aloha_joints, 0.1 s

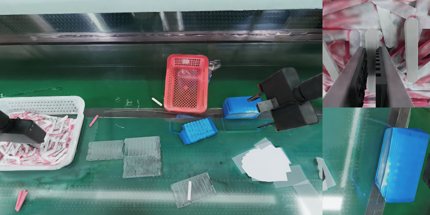R joints -60 50 71 -104 59 97 -76, 524 -358 126, 21 27 -94, 93 22 28, 80. L joints -104 -75 126 -113 -22 115 -41, 446 372 39, -1 1 -100, -5 -100 -1, 7. Camera 229 -85 619, 53 4 -84, 2 -100 -4
[-1.812, -1.312, 2.197, -1.977, -0.390, 2.015, -0.709, 0.08, -1.054, 0.875, 1.233, -1.816, 1.024, 1.699, -1.332, 1.00]

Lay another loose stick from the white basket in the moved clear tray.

[-1.818, -1.311, 2.192, -1.993, -0.393, 2.023, -0.715, 0.00, -1.063, 0.882, 1.227, -1.814, 1.029, 1.703, -1.328, 1.00]
